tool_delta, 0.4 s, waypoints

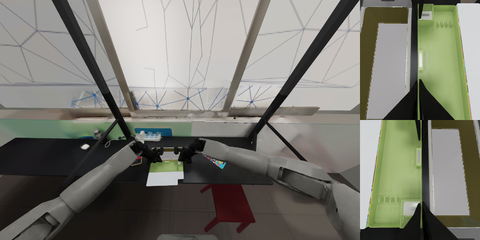R -3 690 370, -59 81 -3, -3 2 100, 3. L -139 691 366, 60 80 1, 2 0 -100, 3. Base. Camera 746, 0 64 77, 100 0 0

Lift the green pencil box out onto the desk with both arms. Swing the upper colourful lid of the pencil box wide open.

R492502510500500500497 L493499510500500500497 B500500500
